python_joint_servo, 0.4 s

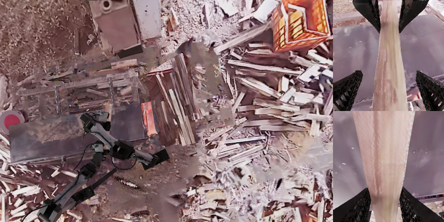R joints 29 128 113 -75 0 58, 378 -102 294, -1 -1 -100, -50 -87 1, 46. L joints -60 101 53 5 -24 -20, 279 -44 297, 68 -38 -63, -49 -87 -1, 94. Camera 160 -487 1497, 11 -5 -99, -44 -90 0
right.servo_j([0.499, 2.227, 1.967, -1.315, 0.002, 1.010])
right.gripper.move(0.046)
left.servo_j([-1.055, 1.759, 0.924, 0.084, -0.423, -0.354])
left.gripper.move(0.094)

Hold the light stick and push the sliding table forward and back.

right.servo_j([0.499, 2.225, 1.967, -1.315, 0.002, 1.010])
right.gripper.move(0.001)
left.gripper.move(0.054)
